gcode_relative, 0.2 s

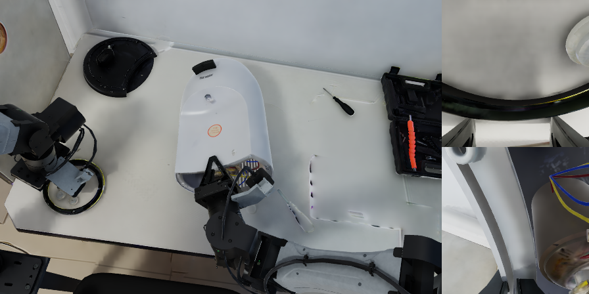R 249 -9 159, 95 29 -13, 4 -50 -86, 7. L 224 376 14, 9 32 -94, -96 28 0, 57. Camera -9 2 720, 47 -3 -88, 14 -98 11

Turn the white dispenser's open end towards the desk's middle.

T1 G91 G1 X6.2 Y11.7 Z3.6 A-0.1 B1.5 C-3.8 S0.0
T2 G91 G1 X0.4 Y0.0 Z0.0 A0.0 B0.0 C0.0 S56.1
